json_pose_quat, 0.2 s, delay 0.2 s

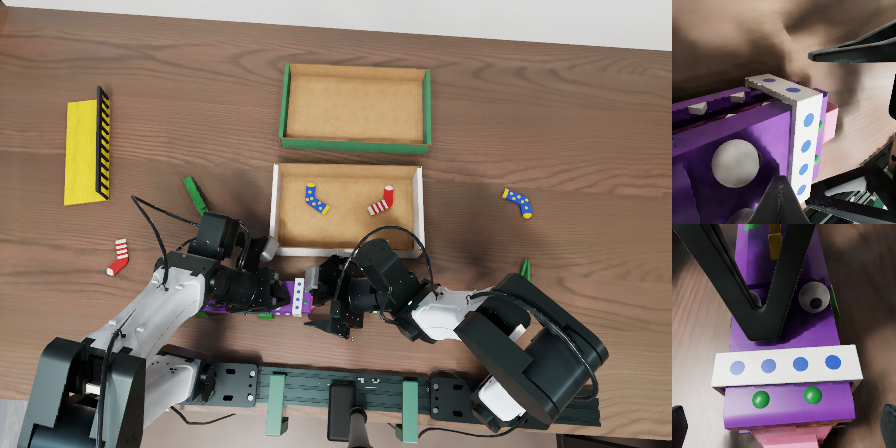R 158 63 31, -2 83 -56, 100 -3 -8, 90. L 151 114 48, -1 -65 -76, 4 -76 65, 0. Camera 10 23 925, 31 1 -95, 6 -100 1
{"right": {"position": [0.158, 0.063, 0.031], "rotation": [0.351, -0.646, -0.602, -0.310], "gripper": 0.090}, "left": {"position": [0.151, 0.114, 0.048], "rotation": [0.349, 0.937, 0.019, -0.012], "gripper": 0.000}}

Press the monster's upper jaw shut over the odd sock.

{"right": {"position": [0.160, 0.044, 0.097], "rotation": [0.354, -0.624, -0.611, -0.335], "gripper": 0.091}, "left": {"position": [0.149, 0.119, 0.049], "rotation": [0.330, 0.944, 0.020, -0.017]}}
